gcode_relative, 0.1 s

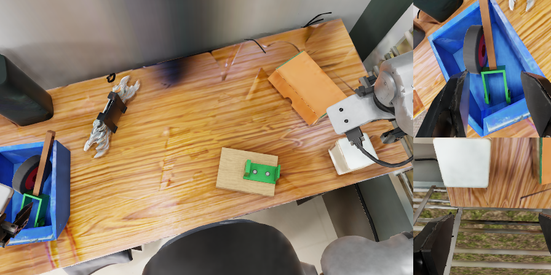R 220 -334 138, -1 -25 -97, 100 2 -1, 77. L 247 305 128, 61 -20 -77, -58 -78 -25, 46. Camera 87 15 698, 30 -8 -95, -27 -96 0

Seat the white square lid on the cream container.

M2
